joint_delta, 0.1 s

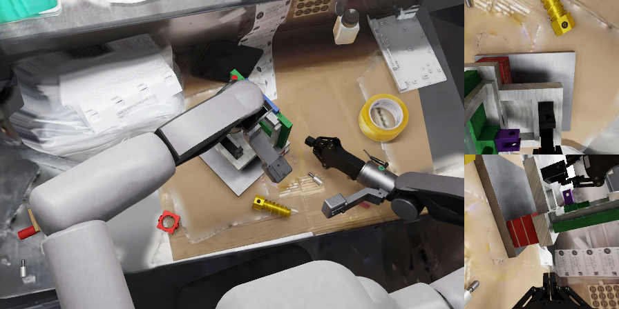R joints 9 75 -68 -100 -19 -7 -38, 389 -231 67, 82 53 -21, 34 -17 92, 0. L joints -96 1 115 -75 -1 7 -70, 464 -38 116, 24 10 -97, -40 92 0, 23. Camera 108 61 1099, 29 -10 -95, -34 -94 0

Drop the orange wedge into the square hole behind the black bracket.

L508497506505504501507477
